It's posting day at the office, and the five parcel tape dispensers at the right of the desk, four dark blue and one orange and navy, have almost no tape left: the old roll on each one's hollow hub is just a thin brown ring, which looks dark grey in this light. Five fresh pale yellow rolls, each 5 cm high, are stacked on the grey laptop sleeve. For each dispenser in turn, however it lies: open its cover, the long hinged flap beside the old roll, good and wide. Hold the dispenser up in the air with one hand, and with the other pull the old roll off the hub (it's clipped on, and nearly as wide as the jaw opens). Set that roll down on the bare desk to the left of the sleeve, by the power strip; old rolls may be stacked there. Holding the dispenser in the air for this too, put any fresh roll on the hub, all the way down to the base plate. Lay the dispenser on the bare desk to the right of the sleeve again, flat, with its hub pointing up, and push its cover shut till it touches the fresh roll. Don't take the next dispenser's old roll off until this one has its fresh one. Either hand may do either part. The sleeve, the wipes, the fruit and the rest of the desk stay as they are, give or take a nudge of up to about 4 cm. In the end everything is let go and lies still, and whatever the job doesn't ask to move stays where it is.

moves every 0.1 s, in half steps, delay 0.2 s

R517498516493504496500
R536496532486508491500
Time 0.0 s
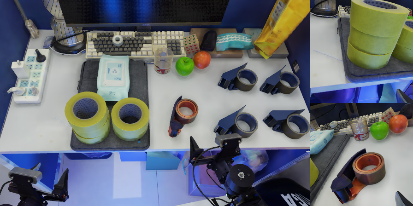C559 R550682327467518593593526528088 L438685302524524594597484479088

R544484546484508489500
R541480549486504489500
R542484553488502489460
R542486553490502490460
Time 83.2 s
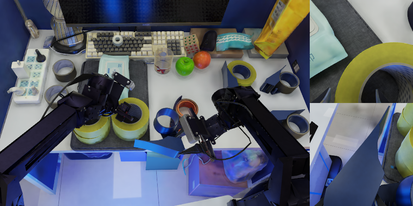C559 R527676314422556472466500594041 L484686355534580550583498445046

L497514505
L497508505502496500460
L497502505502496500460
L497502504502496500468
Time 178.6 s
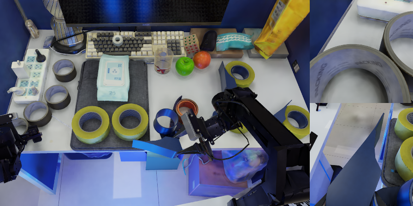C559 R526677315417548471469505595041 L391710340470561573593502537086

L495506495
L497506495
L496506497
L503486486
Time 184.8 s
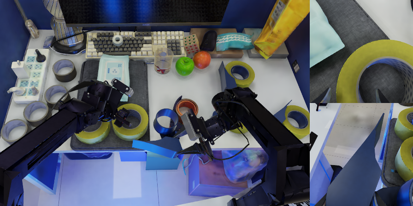C559 R526677315417548471469505595041 L483692355535580549583499444046

L498520510
L498516510
L498516508
L498518508
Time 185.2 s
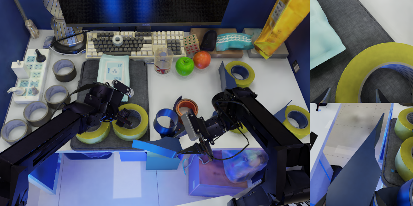C559 R526677315417548471469505595041 L483696356535579550583499445046

L498518508
L498518508
L497512505502496502460
L497506505502496502460
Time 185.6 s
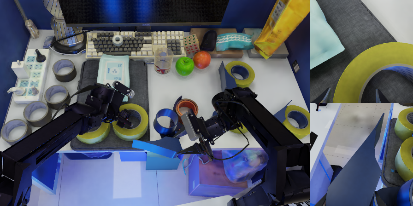C559 R526677315417548471469505595041 L483699356535579550583499445046

L497502504500496500468
L497502504500498500473
L497502504500498500473
L498504502500498500473
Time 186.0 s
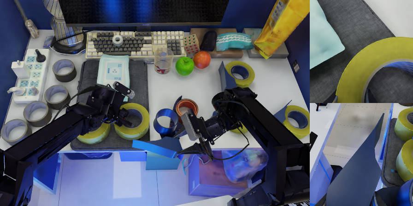C559 R526677315417548471469505595041 L483699357534580550584499445027

L497502504
L497502504
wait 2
L500480502
L500458502
L498428498
L502398498
L506368499507506495490
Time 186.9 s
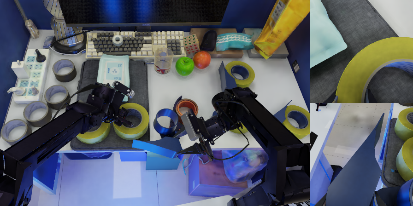C559 R526677315417548471469505595041 L482698356530582548584500447027

L507356495507508495490
L510362480505512497490
L512368470502514498490
L519376455500516498490
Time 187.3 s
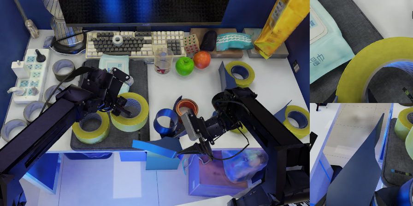C559 R526677315417548471469505595041 L481676356531582549584501445027

L526380444500518498490
L530406435500518500490
L532426433500518498490
L532450431500518500490
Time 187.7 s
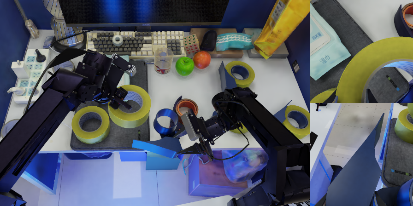C559 R526677315417548471469505595041 L485658349532583545579502439027

L529462438502516498490
L523468456505512497490
L519476465505510497490
L519480469505508497490
